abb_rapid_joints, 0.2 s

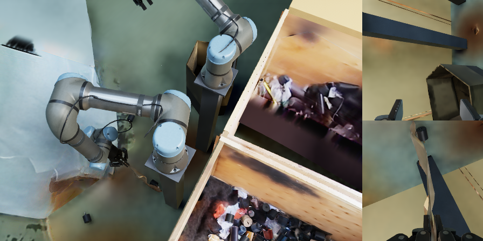R joints -251 -176 -104 -27 103 36, -288 -253 476, 62 -1 -79, 29 93 22, 7. L joints 75 -156 -46 -122 90 -99, -543 503 892, 77 -23 -59, -61 0 -79, 72. Camera 238 -588 2197, -20 38 -90, 89 46 0
T_ROB_R: MoveAbsJ [-250.9,-175.8,-103.9,-27.4,103.3,36.1], vmax, fine, tool0;
T_ROB_R: g_MoveTo 7.5;
T_ROB_L: MoveAbsJ [75.3,-155.8,-46.1,-122.5,90.3,-99.1], vmax, fine, tool0;
T_ROB_L: g_MoveTo 71.8;

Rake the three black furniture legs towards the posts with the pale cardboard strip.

T_ROB_R: MoveAbsJ [-252.4,-175.6,-104.3,-27.5,101.9,35.3], vmax, fine, tool0;
T_ROB_R: g_MoveTo 0.0;
T_ROB_L: g_MoveTo 72.4;
